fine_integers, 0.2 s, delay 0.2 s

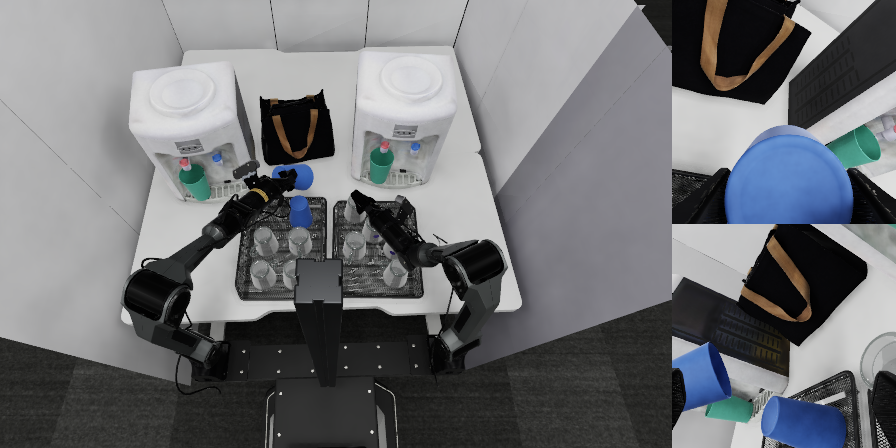R 385 -106 195, 84 51 -17, 10 -47 -88, 99. L 426 114 260, 80 -38 -47, -5 -81 58, 60. Camera -162 -4 1091, 47 -2 -88, -3 -100 1
38546,-10605,19477,-18031,5177,-10707,9886,42641,11388,25991,22700,3111,11555,6007

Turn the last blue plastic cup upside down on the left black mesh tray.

43722,-14317,15887,-21138,1789,-13580,9920,43182,17333,22977,28221,-1521,9435,4978
